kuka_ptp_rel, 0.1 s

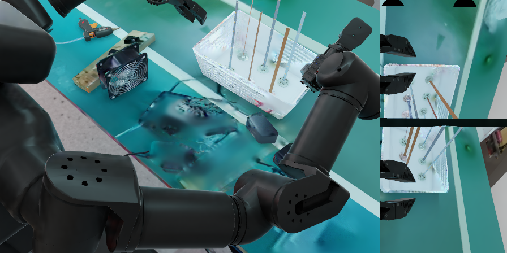R joints -61 -38 32 -66 -89 67 -27, 681 -268 188, 57 25 -79, 6 -96 -26, 35. L joints -61 28 -36 -70 111 58 61, 662 141 183, 50 -19 -84, 5 -97 25, 35. Camera -14 -456 914, 41 38 -83, 68 -74 -1

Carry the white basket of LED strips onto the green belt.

R: GRIP(36.3)
L: PTP_REL {A1 0.01, A2 0.01, A3 -0.06, A4 -0.02, A5 0.02, A6 -0.05, A7 -0.01}
L: GRIP(36.3)
